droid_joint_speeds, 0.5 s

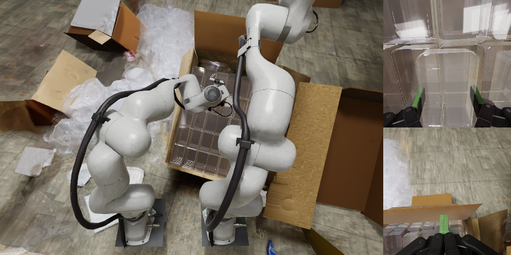R joints -11 -1 -7 -75 2 123 1, 654 -420 919, 73 -19 -66, -27 -96 -2, 0. L joints 4 14 -43 -116 51 150 -57, 568 -181 463, 55 -11 -83, -26 -97 -4, 73. Camera -196 -41 1380, 54 -2 -84, 0 -100 2

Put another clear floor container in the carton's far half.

[0.00, 0.00, 0.00, 0.00, 0.00, 0.00, 0.00, 1.00, -0.01, 0.00, 0.02, -0.01, 0.00, 0.02, 0.00, 0.50]
